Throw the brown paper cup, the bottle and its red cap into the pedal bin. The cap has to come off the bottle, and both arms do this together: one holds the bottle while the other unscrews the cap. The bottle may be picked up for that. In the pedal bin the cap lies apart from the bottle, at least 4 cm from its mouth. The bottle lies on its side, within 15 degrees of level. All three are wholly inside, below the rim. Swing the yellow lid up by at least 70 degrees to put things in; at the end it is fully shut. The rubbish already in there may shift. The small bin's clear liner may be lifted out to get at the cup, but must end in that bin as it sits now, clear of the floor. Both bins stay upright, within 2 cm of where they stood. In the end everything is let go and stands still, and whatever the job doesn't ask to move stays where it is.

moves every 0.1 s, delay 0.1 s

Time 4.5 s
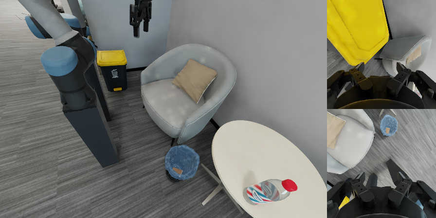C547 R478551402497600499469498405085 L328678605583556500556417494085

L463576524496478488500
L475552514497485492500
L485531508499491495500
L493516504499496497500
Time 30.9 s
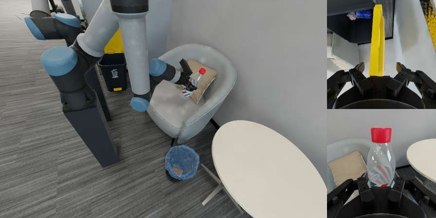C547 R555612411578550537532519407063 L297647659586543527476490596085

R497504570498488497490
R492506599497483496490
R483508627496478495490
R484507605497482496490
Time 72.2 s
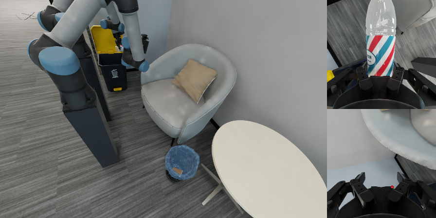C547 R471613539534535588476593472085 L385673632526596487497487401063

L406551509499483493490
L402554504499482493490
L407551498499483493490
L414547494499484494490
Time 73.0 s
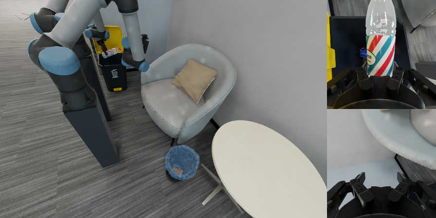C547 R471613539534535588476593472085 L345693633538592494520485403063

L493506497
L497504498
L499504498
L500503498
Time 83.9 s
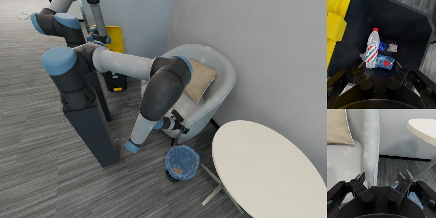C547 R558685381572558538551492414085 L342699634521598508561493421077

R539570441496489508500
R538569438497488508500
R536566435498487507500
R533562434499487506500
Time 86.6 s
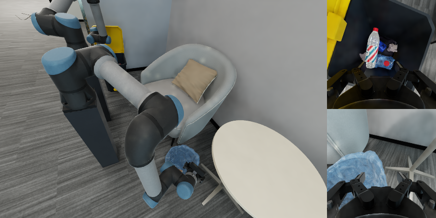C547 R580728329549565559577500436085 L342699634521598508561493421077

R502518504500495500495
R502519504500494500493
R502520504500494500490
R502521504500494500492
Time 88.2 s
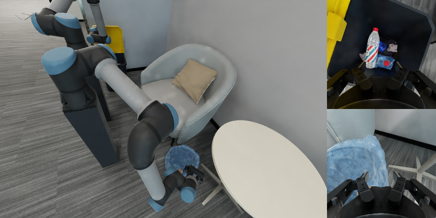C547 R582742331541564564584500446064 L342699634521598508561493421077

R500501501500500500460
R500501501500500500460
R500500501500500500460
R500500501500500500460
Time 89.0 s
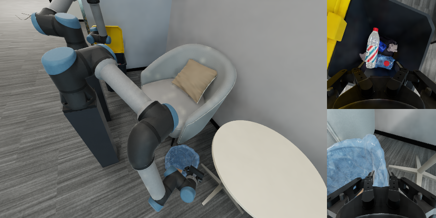C547 R582743331542564564584500445034 L342699634521598508561493421077

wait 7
R500495500
R500489500
R500484500
R501479499
R502476499
R503474498
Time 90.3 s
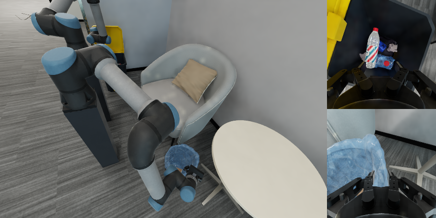C547 R581740332541564564584501445034 L342699634521598508561493421077

R503473498
R503473498
R503478497
R503483497
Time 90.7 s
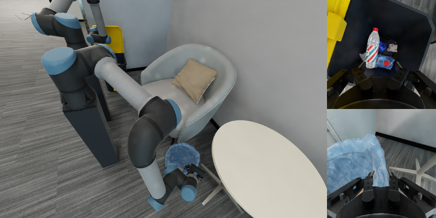C547 R581735332541564565584501445034 L342699634521598508561493421077

R503488497
R503492497
R503493497
R504494497
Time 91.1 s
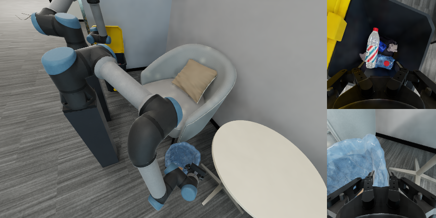C547 R581733332541564565584501445034 L342699634521598508561493421077

R503495497
R503496498
R502498499
hold
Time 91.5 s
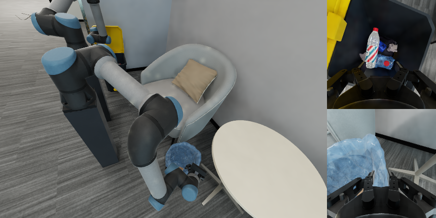C547 R582732331542564564584500445034 L342699634521598508561493421077

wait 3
R499500500
R499498500499501499490
R498493499499502498490
R497487498498503497490
R496480497498505496490
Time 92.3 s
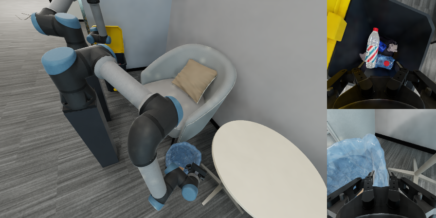C547 R582731332543564563583499445034 L342699634521598508561493421077

R494472495497507495490
R492465495497508494490
R489457495497509493490
R486449497496510492490
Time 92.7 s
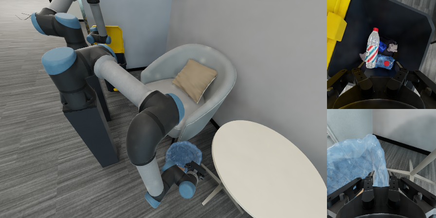C547 R580724331549564559580494440034 L342699634521598508561493421077

R483442498496511491490
R480434501496512490490
R476427503496513489490
R472420507496513488490
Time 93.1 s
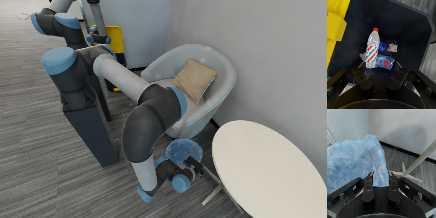C547 R576710331559562552573486433034 L342699634521598508561493421077

R468413510497513487490
R465407514497513487490
R461402518497513486490
R458398521497513486490
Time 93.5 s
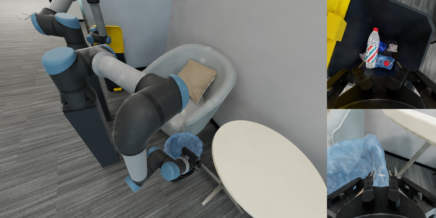C547 R569689333570556543564477426034 L342699634521598508561493421077

R455396525497512486490
R453394528498511486490
R452394531498510486490
R451395534498509486490
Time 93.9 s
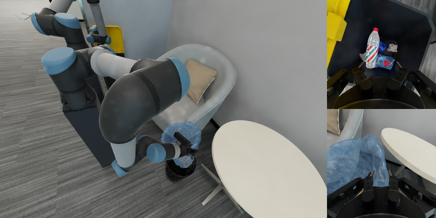C547 R558664339581548534553468421034 L342699634521598508561493421077

R451397536499509487490
R452401537499508487490
R454406536499507488490
R457413535499506489490
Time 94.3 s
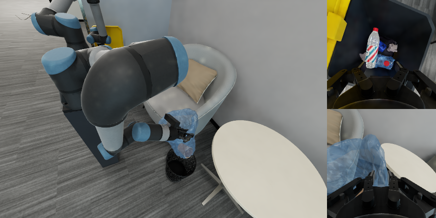C547 R547640348588539528543462418034 L342699634521598508561493421077

R460421533499505490490
R465430530499504491490
R470441527499504493490
R476453522499503494490
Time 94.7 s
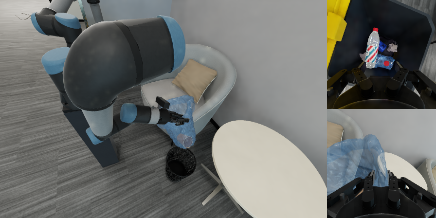C547 R538621355592532524536458417034 L342699634521598508561493421077

R482466516500502496490
R488479510
R493488505
R496494502
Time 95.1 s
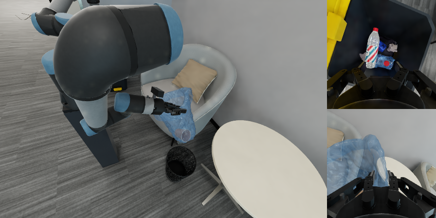C547 R534613359593529522534456417034 L342699634521598508561493421077

R498497501
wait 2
R503498502499499499490
R513495510495496496490
R528489522490492491490
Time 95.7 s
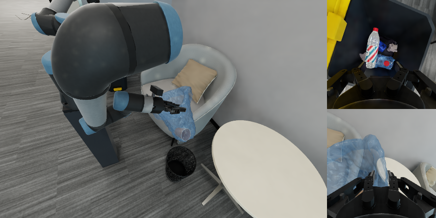C547 R534612360593528523534456417034 L342699634521598508561493421077

R545479541485487484490
R561465564481482476490
R573448591479477468490
R559454578484481473490
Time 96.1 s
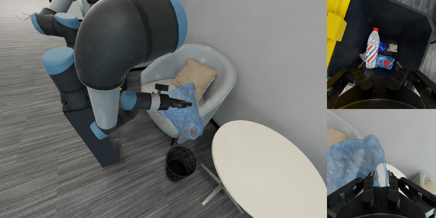C547 R545607370593519530535441428033 L342699634521598508561493421077

R559438602485478467490
R552421627488476462490
R539433607492480469490
R530416632494477464490
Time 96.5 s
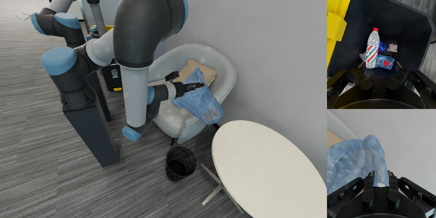C547 R559592395588498547528423442033 L342699634521598508561493421077

R518436600497482473490
R506419624499479468490
R501438595500484476490
R488421617503480471490
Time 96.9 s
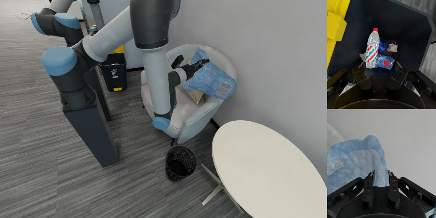C547 R563574423576478561517416448033 L342699634521598508561493421077

R488439589503485478490
R475427605505482474490
R464422609507480473490
R469437587506484479490
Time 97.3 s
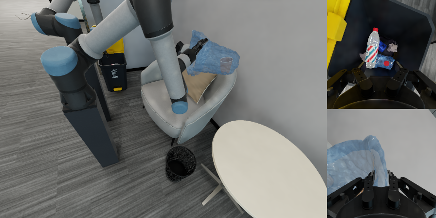C547 R559558447561462570507415447033 L342699634521598508561493421077

R465440581506485480490
R470453562505488485490
R478467543504492489490
R485479527503495493490
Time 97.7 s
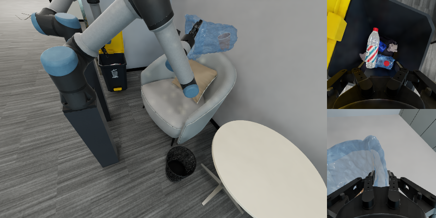C547 R551545465545450574501417444033 L342699634521598508561493421077

R492488515502497496490
R496493507
R498496504
R499497502
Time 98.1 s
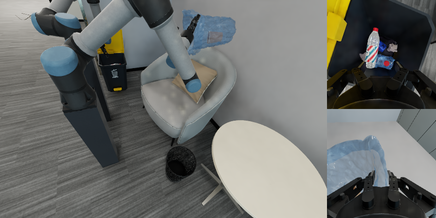C547 R549542468542448574500418443033 L342699634521598508561493421077

R500498501
hold
hold
hold
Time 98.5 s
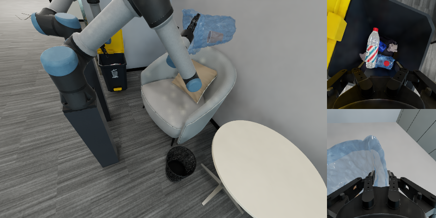C547 R549542469541447574500418442033 L342699634521598508561493421077

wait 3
L502499500
L508496501
L517491503501499501500
L530485505501497501500
L543477507502496501500
L557470508503495500500
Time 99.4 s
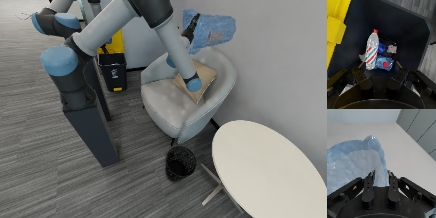C547 R549542469541447574500418442033 L347697635520598508562494422077

L570463508504493500500
L583457506506492499500
L594451503506491498500
L605445497507490496500
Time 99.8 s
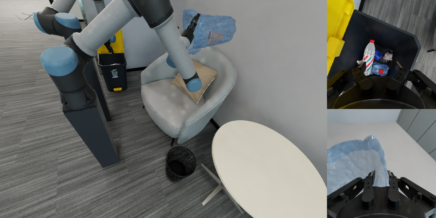C547 R549542469541447574500418442033 L364689637519597513567497426077

L614440491507490495500
L589452490506492495500
L594449484506491494500
L600445476506491492500
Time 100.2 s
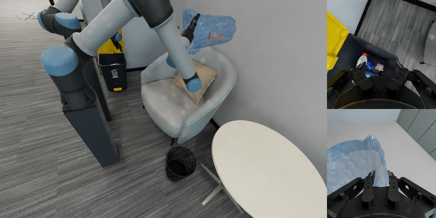C547 R549542469541447574500418442033 L389676635522596520572498431077

L613437465506489490500
L591449470505491491500
L597444460504491489500
L601440450503490487500
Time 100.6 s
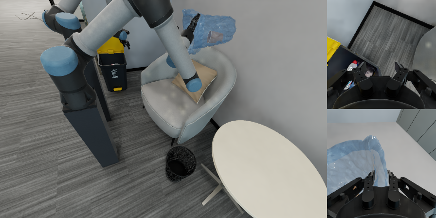C547 R549542469541447574500418442033 L413663629527593526577495437077

L580451458502492489500
L588445446502491486500
L592440435501491484500
L573451446500493486500
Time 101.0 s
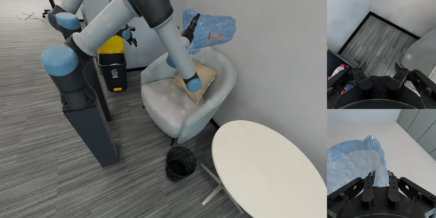C547 R549542469541447574500418442033 L435650617534589530581488443077

L578445433499492484500
L579440422497492481500
L562451436497493485500
L564446424496493482500
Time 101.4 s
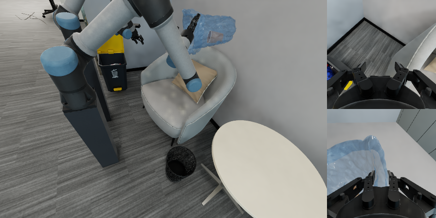C547 R549542469541447574500418442033 L454637601544584532582476448077

L563442414493493480500
L564436401491492477500
L549449419492494482500
L545447414490494481500
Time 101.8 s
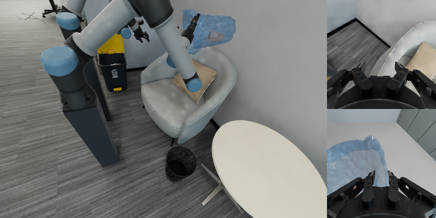C547 R549542469541447574500418442033 L469623581555578531580461455077

L539447410488495480500
L536444402485495479500
L531442397483496478500
L525443397481496478500
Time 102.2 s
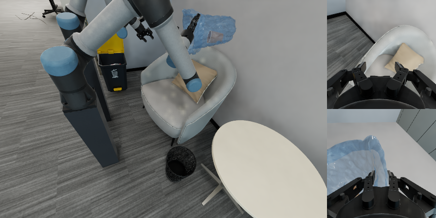C547 R549542469541447574500418442033 L479611559566570526574444464077

L518446402480497480500
L511450408480498481500
L505455417481499483500
L501460426482499486500
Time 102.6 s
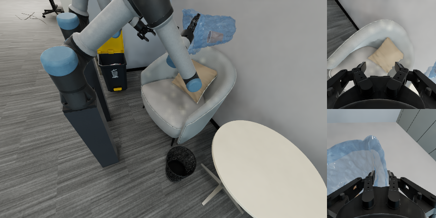C547 R549542469541447574500418442033 L484598536577562517564427476077

L498466437484499488500
L497472448486500490500
L496478459488500492500
L497484471491500494500
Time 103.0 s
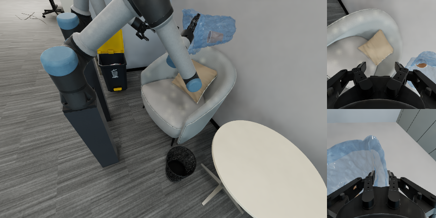C547 R549542469541447574500418442033 L484590521583556510556419486077

L497490482494500497500
L498494490497500498500
L499496495
L499498497
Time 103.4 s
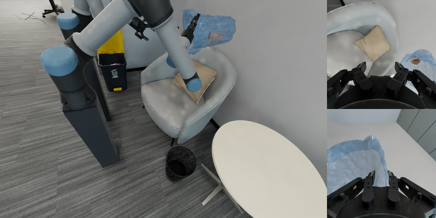C547 R549542469541447574500418442033 L483588517584554507554417490077

L499499498
hold
hold
L506498498500500499500
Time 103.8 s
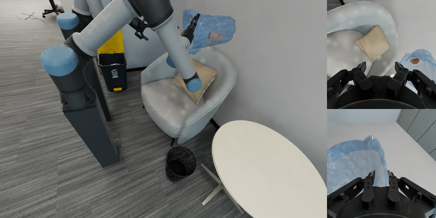C547 R549542469541447574500418442033 L483588516584553507554416490077

L524492493499501495500
L550484485499501490500
L579476475498502484500
L604469464497503478500
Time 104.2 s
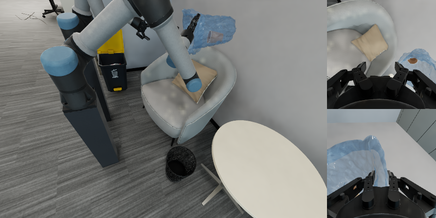C547 R549542469541447574500418442033 L490585514587549506549413490077

L620466453496503474500
L596474461496503479500
L597476455495503477500
L594479450494503476500
